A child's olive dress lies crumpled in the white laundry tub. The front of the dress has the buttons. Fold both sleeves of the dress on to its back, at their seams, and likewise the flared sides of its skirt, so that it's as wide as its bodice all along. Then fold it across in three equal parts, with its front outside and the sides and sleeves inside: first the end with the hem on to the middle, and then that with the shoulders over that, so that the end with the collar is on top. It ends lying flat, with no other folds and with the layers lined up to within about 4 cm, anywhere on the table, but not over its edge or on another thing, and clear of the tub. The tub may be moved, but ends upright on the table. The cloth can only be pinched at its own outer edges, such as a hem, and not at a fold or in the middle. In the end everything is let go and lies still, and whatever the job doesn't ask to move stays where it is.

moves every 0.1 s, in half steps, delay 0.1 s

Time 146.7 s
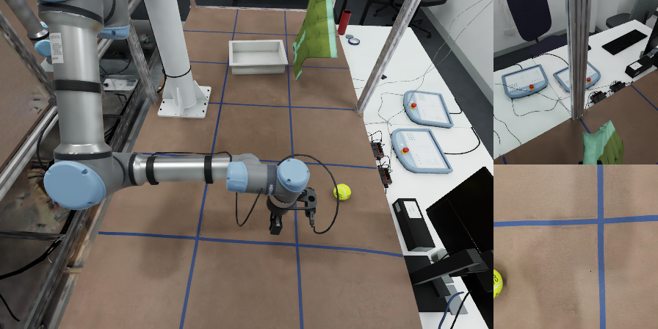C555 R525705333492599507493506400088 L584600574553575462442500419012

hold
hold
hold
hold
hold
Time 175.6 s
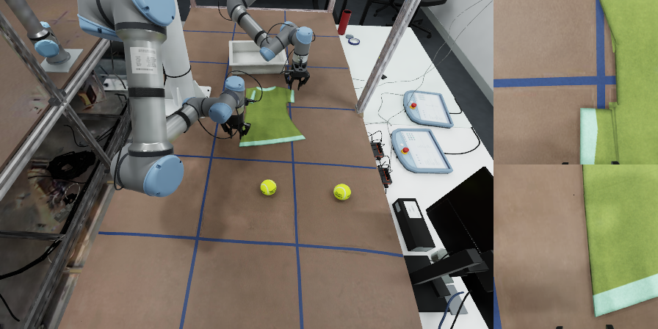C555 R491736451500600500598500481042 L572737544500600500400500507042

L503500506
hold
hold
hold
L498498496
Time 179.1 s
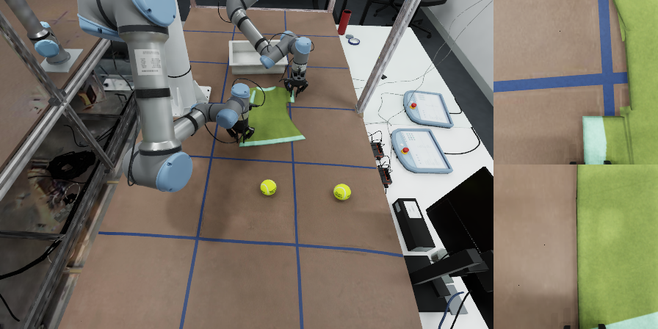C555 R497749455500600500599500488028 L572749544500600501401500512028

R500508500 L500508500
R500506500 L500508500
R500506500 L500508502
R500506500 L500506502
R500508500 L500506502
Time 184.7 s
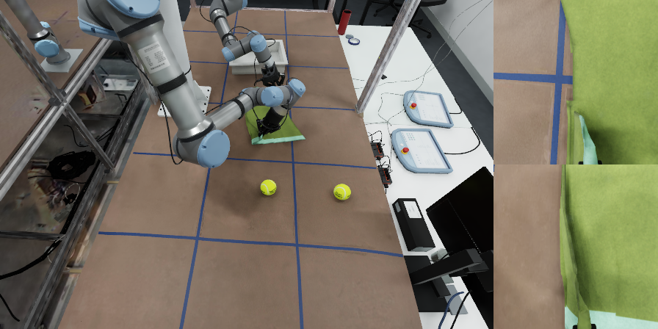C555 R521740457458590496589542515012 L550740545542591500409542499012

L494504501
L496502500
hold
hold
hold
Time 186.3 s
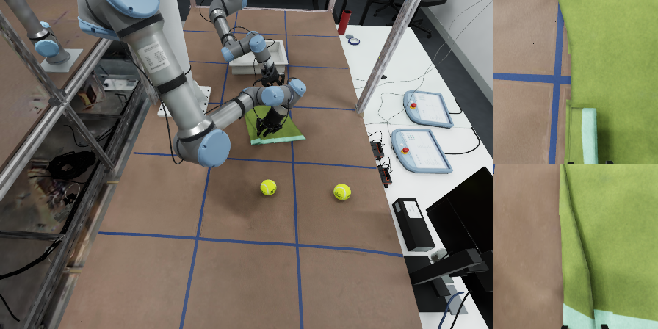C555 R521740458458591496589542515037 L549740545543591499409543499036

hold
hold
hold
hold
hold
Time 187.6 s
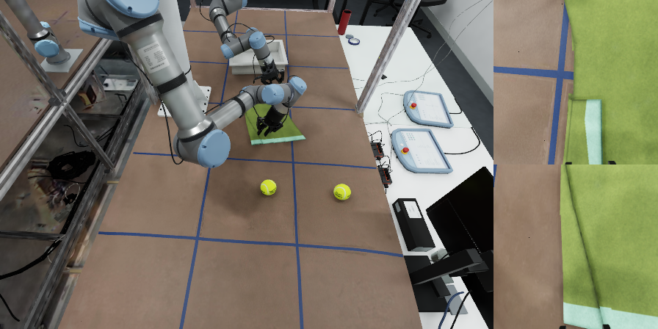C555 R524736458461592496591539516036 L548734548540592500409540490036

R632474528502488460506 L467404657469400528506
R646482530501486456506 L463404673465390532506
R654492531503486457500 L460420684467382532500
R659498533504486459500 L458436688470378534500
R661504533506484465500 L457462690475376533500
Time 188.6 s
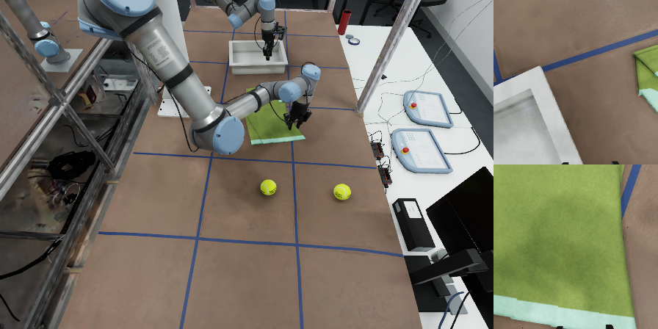C555 R569736467497600498595504531042 L535721602505600501479502402041

R568506515505494489500 L485504578495446513500
R543502509503496494500 L491502549497468508500
R525498505 L497500527498482504500
R514496502 L500498514498492502500
R508496501 L503498508
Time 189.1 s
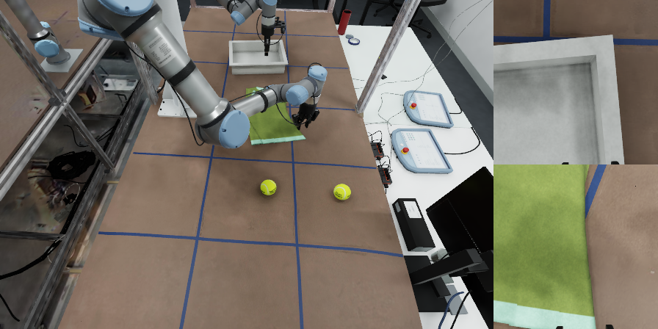C555 R575737468500600500594500533042 L533721609500600500497500400041

R506496501 L502498504
R504496502 L504498502
hold
hold
hold
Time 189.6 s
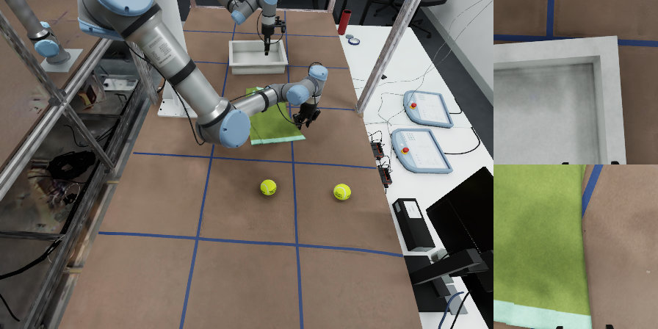C555 R576736468500600500594500533042 L534721610500600500497500400041

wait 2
R500512498
R500522496500498500500
R501544494500496502500
R501564494500492502500
R500572496500492502500
R500574496500492502500
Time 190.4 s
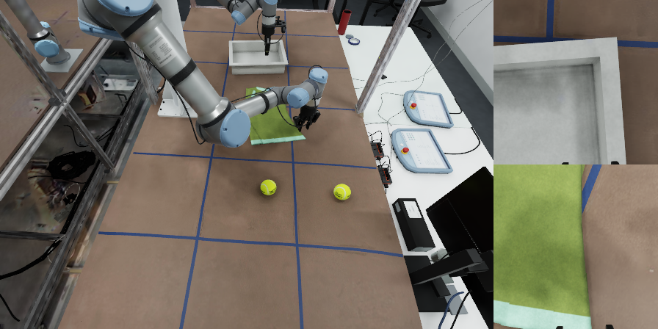C555 R576743467500600500594500535042 L534721610500600500497500400041

R498560498
R498546498
R498530500500498500460
R498518502500500500460
R496510502500500500460
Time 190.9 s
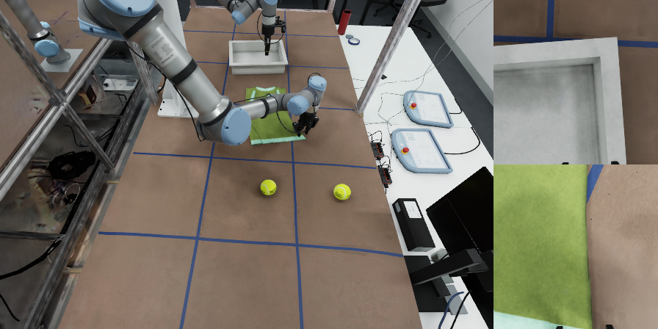C555 R576749467500600500593500537042 L534721610500600500497500400041

R496506502
R496504502500500500470
R496504502500500500484
R498504502500500500489
R498502500500500500489
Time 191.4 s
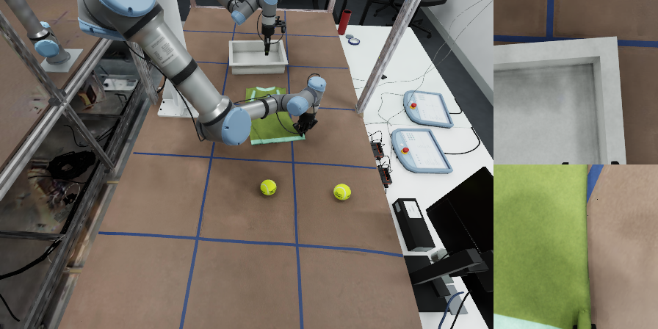C555 R576749467500600500593500537012 L534721610500600500497500400041

R498502500500500500489
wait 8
R502492500
R502484500
R502468500500502500490
R502450498500506498490
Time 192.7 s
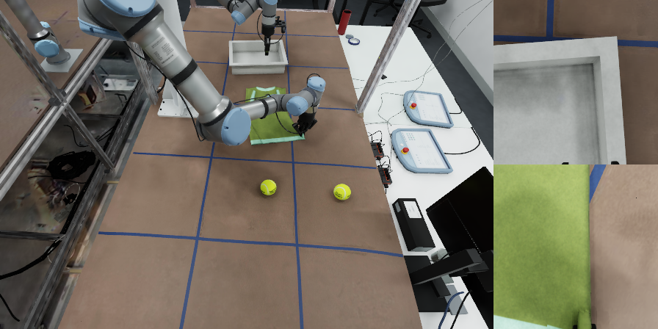C555 R576748467500600500593500537012 L534721610500600500497500400041

R494436497500508496490
R488428497501512492490
R473428495502514486490
R463432492504516481490
R449444490505520475490
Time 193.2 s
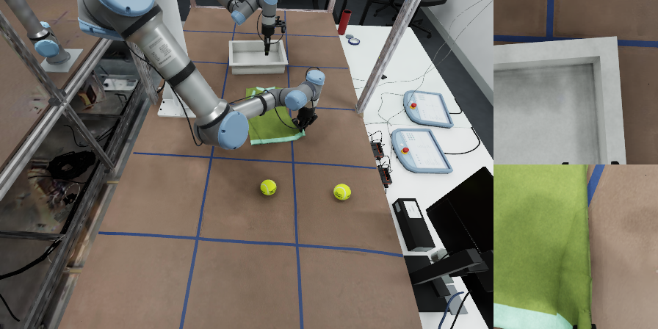C555 R573738467505600501595495531012 L534721610500600500497500400041

R436454489507520471490
R426472490508522467490
R422482490510522465490
R420498491510522463490
R420510491512522460490
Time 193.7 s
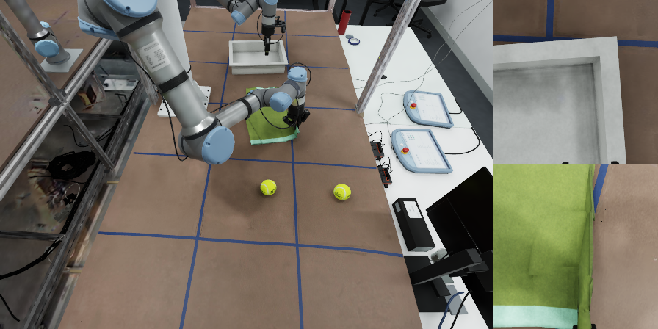C555 R563734465522597503595478520012 L534721610500600500497500400041

R427522492512522462490
R433532493514522464490
R445530496513520470490
R457528497511516477490
R472520499508510485490
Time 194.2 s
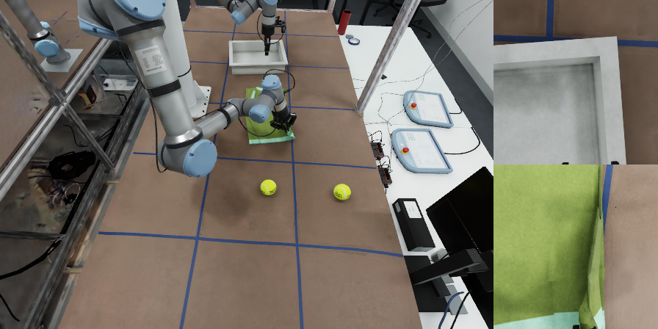C555 R554738464538592505592462509012 L534721610500600500497500400041

R484512500505506491490
R492506501
R496502500
hold
hold
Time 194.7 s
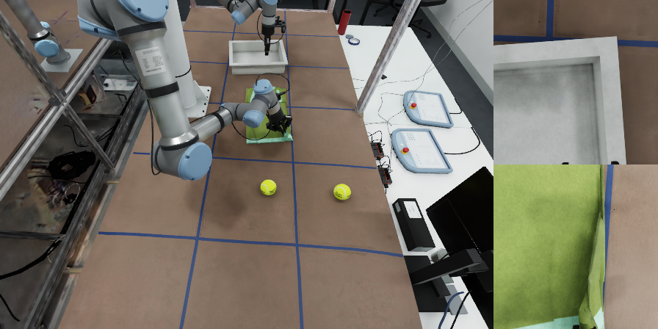C555 R552740463542591506591458506012 L534721610500600500497500400041

hold
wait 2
R500500502500500500525
R500500502500500500525
R500500502500500500525
R500500500500500500525
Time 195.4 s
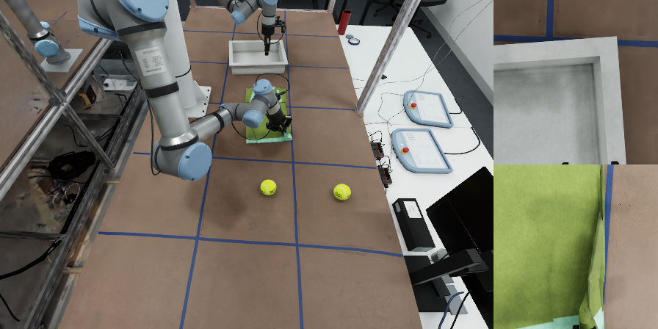C555 R552740463542591506591458505025 L534721610500600500497500400041

R500500500500500500518
hold
hold
hold
hold
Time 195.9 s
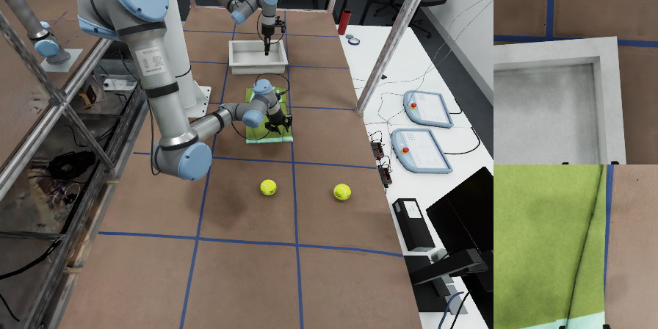C555 R552740463542591506591458505036 L534721610500600500497500400041

hold
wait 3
R500490500
R500480500500502502500
R496466496505516506500
R491456493509530511500
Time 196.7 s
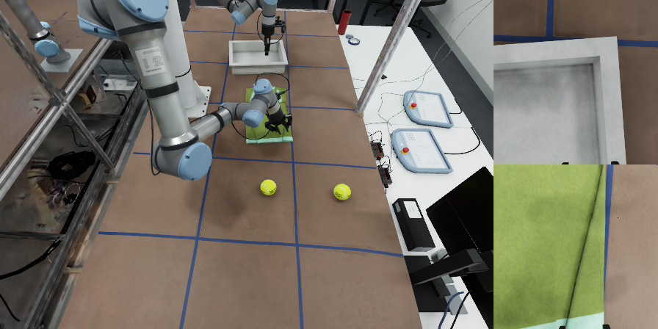C555 R551738464541591506591459504036 L534721610500600500497500400041

R482458486516556518505
R474466483523578526505
R468476479528596531506
R463482478530606535506
R461492476528614537500
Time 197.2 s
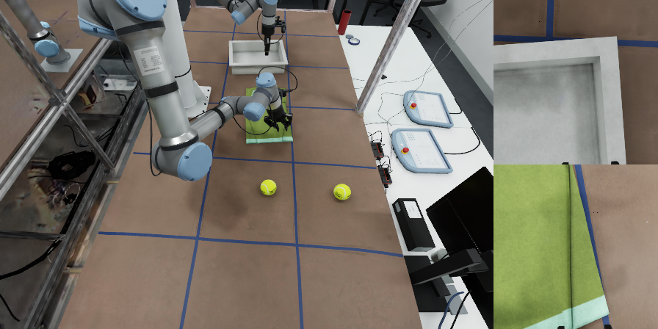C555 R548733461532595503590471468041 L534721610500600500497500400041

R461498476524618538500
R461508476520620536500
R461514476516622536500
R461518476512618535500
R463520476510616533500
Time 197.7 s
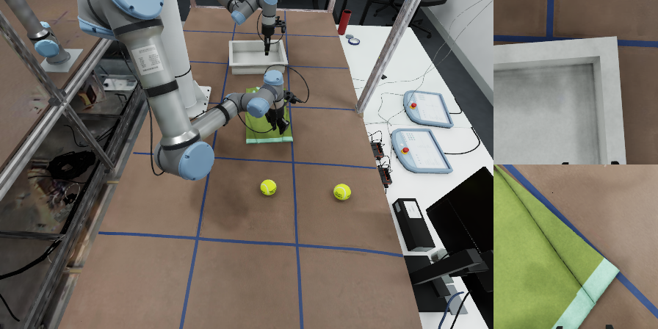C555 R542734458513599500558492419042 L534721610500600500497500400041

R470518479507596527500
R476514483504578522500
R485510488502552516500
R491506493501532510500
R496504496501516506500
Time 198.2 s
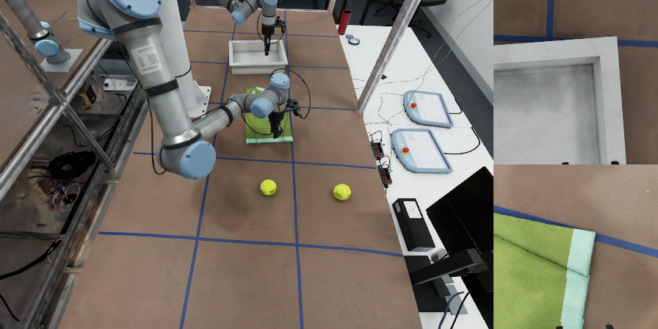C555 R538736456501600500519500402042 L534721610500600500497500400041

R498502498500508502500
hold
hold
hold
R496510498500502500500
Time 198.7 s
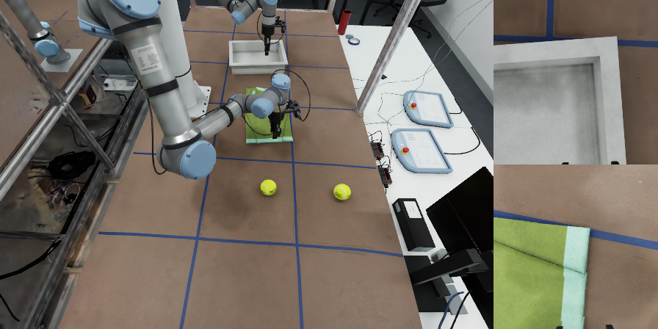C555 R538737456500600500516500401042 L534721610500600500497500400041

R492520499500504500500
R482542500500508500500
R472562503500512500500
R472568503500512500500
R472570503498512500500
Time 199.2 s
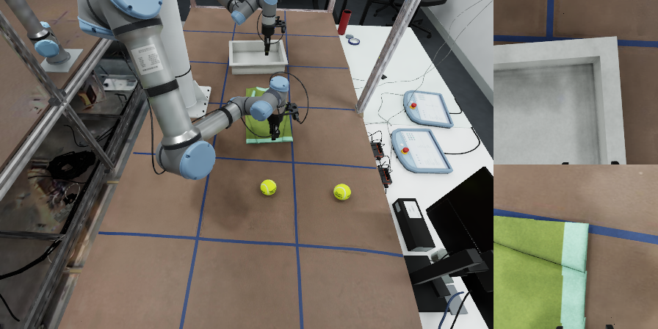C555 R536742456500600500512500401042 L534721610500600500497500400041

R480556502498508500500
R486544502
R492528501500502500460
R496516500500500500460
R496510500500500500460
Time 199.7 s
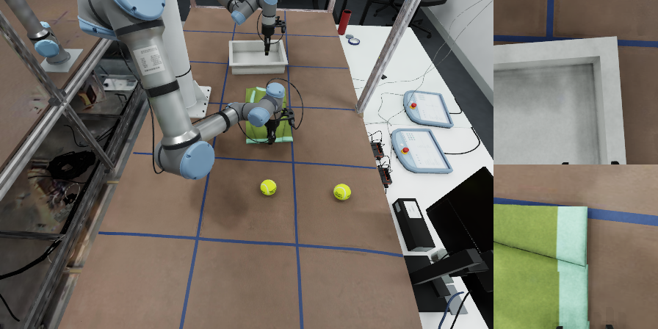C555 R533748456500600500508500400042 L534721610500600500497500400041

R498506500
R498504500500500500469
R498502500500500500484
R498502500500500500489
R498500498500500500489
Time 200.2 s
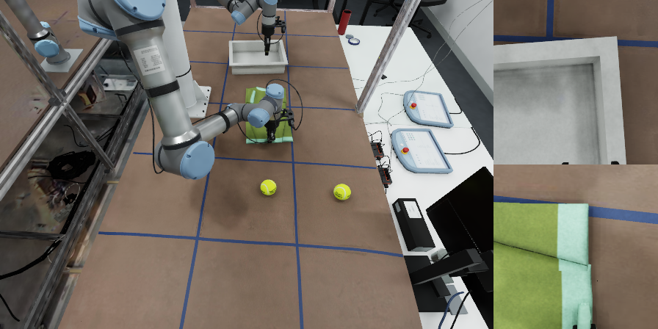C555 R533749456500600500508500400012 L534721610500600500497500400041

R500500500500500500489
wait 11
R500488500
R500474502
R499444510
R498416516500498502490
R497392530496498500490
R499376542
R498370559492498499490
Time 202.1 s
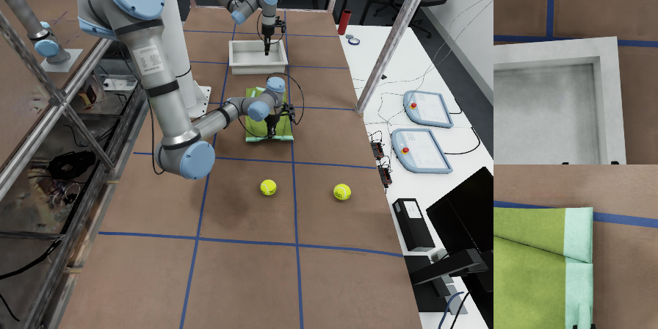C555 R533738459500600499508499400012 L534721610500600500497500400041

R498370573488498499490
R500380589486498500490
R499388601482500498490
R497406615480500498490
R496420625478500498490
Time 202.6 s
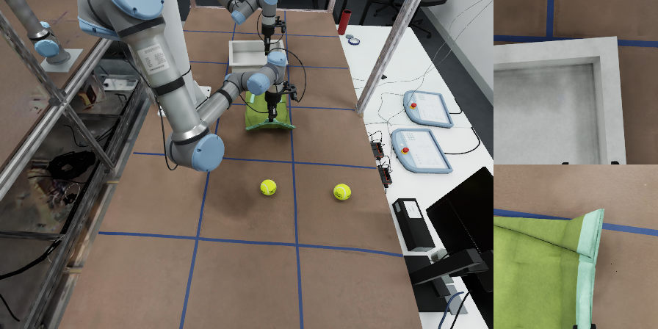C555 R533719473500600491509491401012 L534721610500600500497500400041

R495438635473500497490
R496452643472500497490
R496474645470500497490
R494490650468500498490
R494508650468498498490
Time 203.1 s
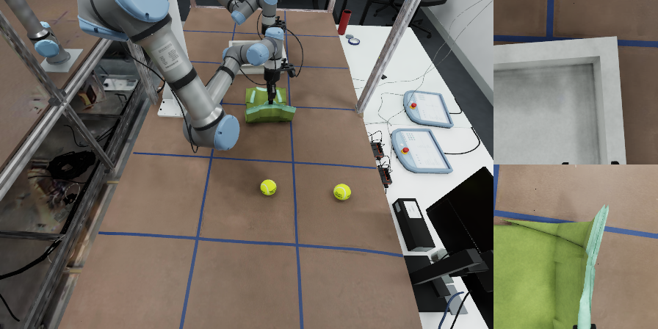C555 R533713492501598478508478403012 L534721610500600500497500400041

R494524650466498498490
R494542644468498498490
R495556639468500498490
R494574631470500497490
R496586623472500497490
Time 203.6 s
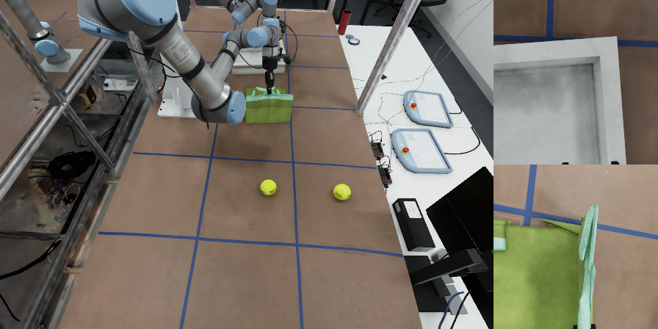C555 R533719515503592460508460409012 L534721610500600500497500400041

R494598607475500497490
R494606595479498496490
R496594571486498498490
R496582553490498499490
R496556533494500499490
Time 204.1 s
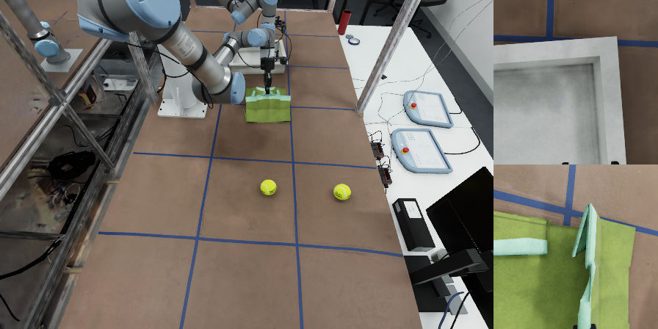C555 R533732527504587451508451413012 L534721610500600500497500400041

R496536521
R497520512
R497510506
R496506504
R496504504
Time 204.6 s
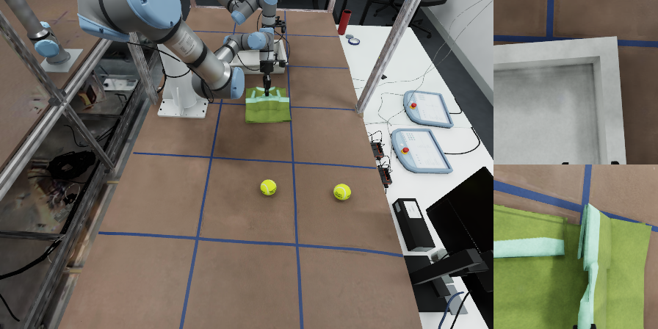C555 R533737529504587450508450414012 L534721610500600500497500400041

R498502502
hold
hold
hold
hold
R500500500500500500525
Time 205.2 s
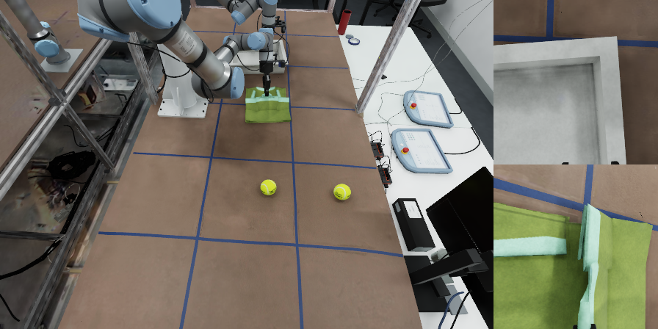C555 R532737530504587450508450414012 L534721610500600500497500400041

R500500500500500500525
R500500500500500500525
R500500500500500500525
R500500500500500500518
hold
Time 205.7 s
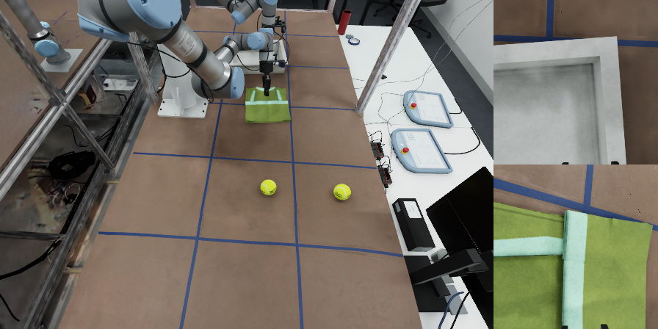C555 R532737530504587450508450414037 L534721610500600500497500400041

hold
hold
hold
hold
hold
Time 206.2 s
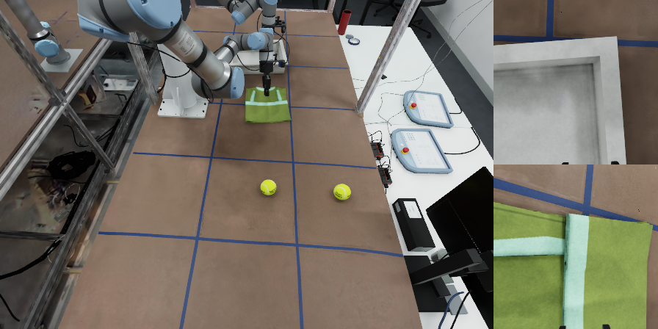C555 R532737530504587450508450414036 L534721610500600500497500400041

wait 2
R500490502
R500480504502500502500
R499470528512502501506
R500462552524502501506
R502472594544506501506
R501486633563508503506
